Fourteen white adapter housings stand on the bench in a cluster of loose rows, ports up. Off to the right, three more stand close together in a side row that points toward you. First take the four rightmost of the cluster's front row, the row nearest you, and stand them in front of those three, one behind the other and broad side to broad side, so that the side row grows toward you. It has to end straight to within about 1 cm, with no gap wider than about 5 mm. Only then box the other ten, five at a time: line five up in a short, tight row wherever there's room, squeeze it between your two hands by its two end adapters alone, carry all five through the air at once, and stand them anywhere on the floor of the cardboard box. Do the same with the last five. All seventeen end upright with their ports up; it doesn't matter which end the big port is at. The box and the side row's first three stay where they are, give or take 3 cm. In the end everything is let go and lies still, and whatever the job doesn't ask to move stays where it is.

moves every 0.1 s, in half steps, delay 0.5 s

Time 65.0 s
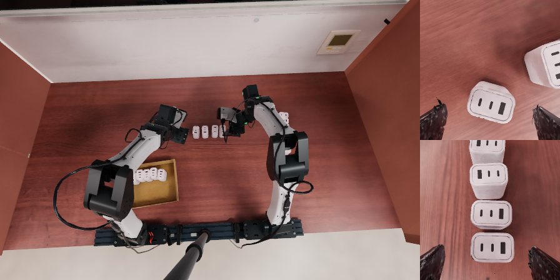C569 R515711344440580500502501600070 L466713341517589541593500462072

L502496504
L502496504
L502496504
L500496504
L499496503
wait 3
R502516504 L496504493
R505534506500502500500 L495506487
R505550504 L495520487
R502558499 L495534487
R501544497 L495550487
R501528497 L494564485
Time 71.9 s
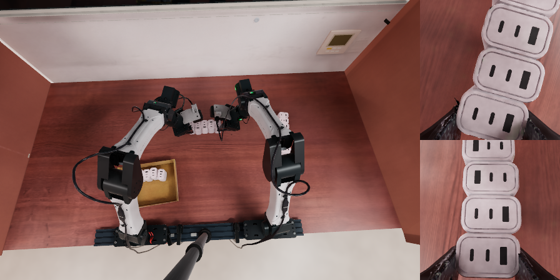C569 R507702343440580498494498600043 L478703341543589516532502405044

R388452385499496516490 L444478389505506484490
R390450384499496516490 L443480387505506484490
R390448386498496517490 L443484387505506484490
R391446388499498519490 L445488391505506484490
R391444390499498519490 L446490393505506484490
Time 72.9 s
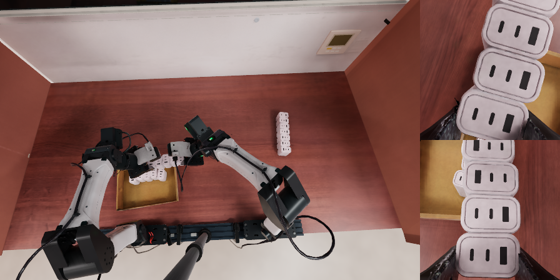C569 R469697303440579495484494599043 L441698298541589518541499409044

R438502451494502514490 L496532457509512486490
R458490477496502514490 L517522480508512485490
R468478485498500514490 L527510486504508482490
R469468493501500515490 L531500490505504484490
R470466495501498515490 L532498492504500482490
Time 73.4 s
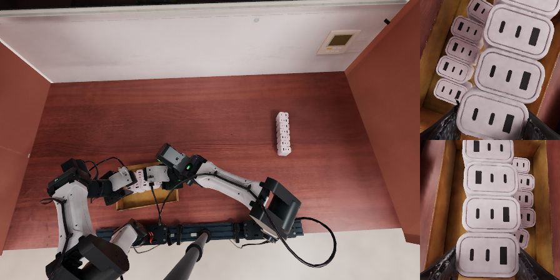C569 R451699282440580492481495598043 L424700276541590517546496411044

R470466495501498515490 L532498492502498483490
R471464497501498515490 L532496492502498483490
R471464497501498515490 L532496492502498483490
R471464497502498517490 L532496492502498483490
R473480496501500515490 L533512494502500483490
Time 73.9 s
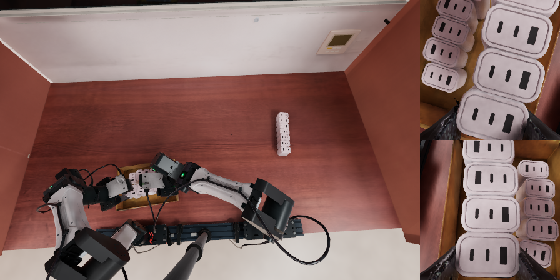C569 R448702278440580491483498598043 L420704273541589517540499409044

R476498497503502514490 L536526495503504485490
R475522500503500514490 L537552492501502484490
R475538500503500514490 L537570489500502482490
R475536500502498512490 L538568487497500481490
R475524500502498512490 L539556484497500481490
R488514502500500509490 L526534489498498488490
R500514504499500503490 L513520491500496491490
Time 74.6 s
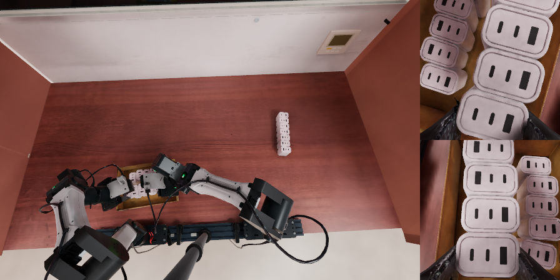C569 R448706278440579492484498599043 L420707274541589518539501408044

R506500508499502503490 L503508494502496495490
R511496512501502502490 L495504498504496498490
R507496514499504503490 L497502499501494497490
R504498520499506503490 L502504495496496497490
R502496521501506502514 L501502493496496497514
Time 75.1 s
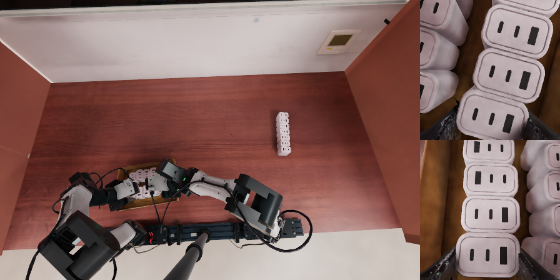C569 R449718278440580492484498599043 L421720274542589518539500408044

R501496520501506502511 L499502494496494497510
R501496520503506501507 L498502492496494500507
R500496522505506502500 L495502491495494503500
R501496524505508502500 L494502489495496503500
R502496526504508500500 L494502489495496503500
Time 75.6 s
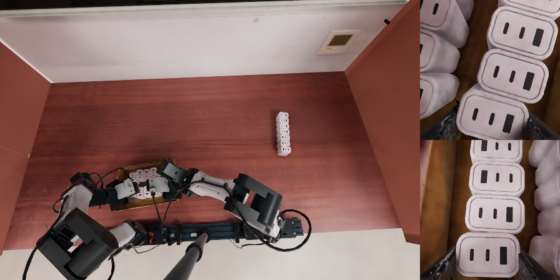C569 R450719277441580489483501599044 L421720275543588519538501408046

R501440524507506505500 L487464493498496505500
R496382527510506511500 L480426497503496510500
R505328527512504514500 L470380511507496512500
R507286530516504521500 L463356524507498514500
R526344527511504512500 L463388533502500508500
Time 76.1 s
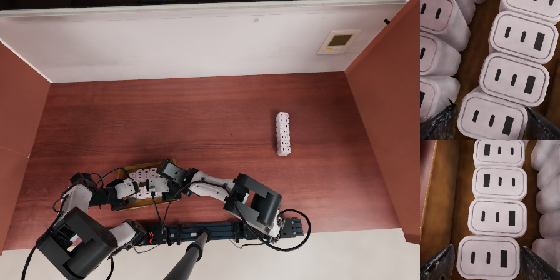C569 R449719276440579488483502598054 L422720275544587520538501408054

R541418522505500504500 L463426537497500504500
R532472513 L476468524
R515482508 L488486511
R503478501505496504500 L494492501
R502478499505496504500 L494492501
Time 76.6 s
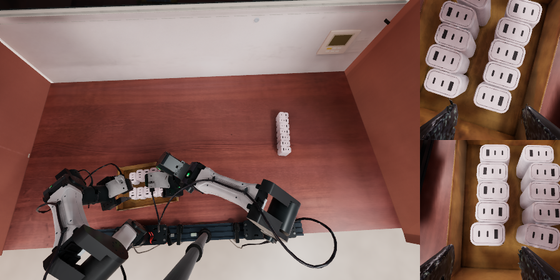C569 R454700278440580490486502599054 L420701275544588520540501408054

R503478501505498504500 L492494502
R501478502505498504500 L492494502
R501482502 L494496501
R499490503 L497498499
R499494503
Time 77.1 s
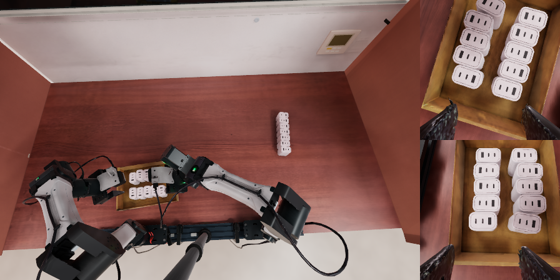C569 R458695280441580490487502599054 L417695279544588519540499408054

R499496503
R498496501
R498496501
R498496501
R498496501
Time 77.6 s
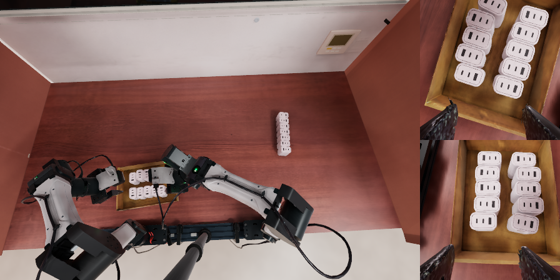C569 R458693280440580491485500599054 L416694279543588518540499408054

hold
hold
hold
hold
hold
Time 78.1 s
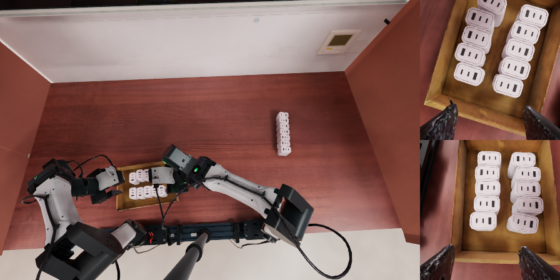C569 R458693280440580491485500599054 L416694279543588518540499408054

hold
hold
hold
hold
hold
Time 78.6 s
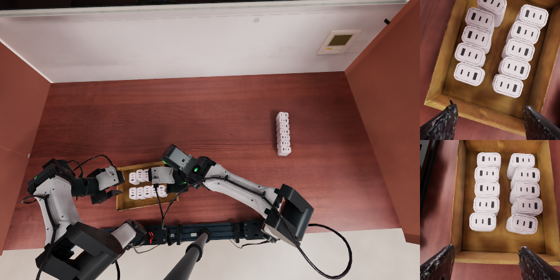C569 R458693280440579491485500599054 L416694279543588518540499408054

hold
hold
hold
hold
hold
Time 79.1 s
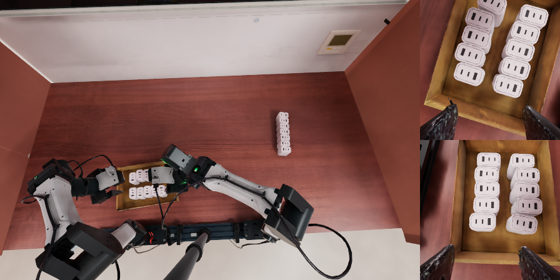C569 R458693280440579491485500599054 L416694279543588518540499408054

done
